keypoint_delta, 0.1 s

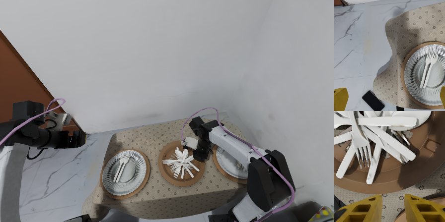R 156 699 335, -3 100 1, 45 0 89, 22. L -403 492 305, -4 88 46, 100 1 8, 94. Camera 795, -1 73 69, 100 2 0

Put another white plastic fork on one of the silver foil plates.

R476497471519499491500500498 L500500500504500500496500499
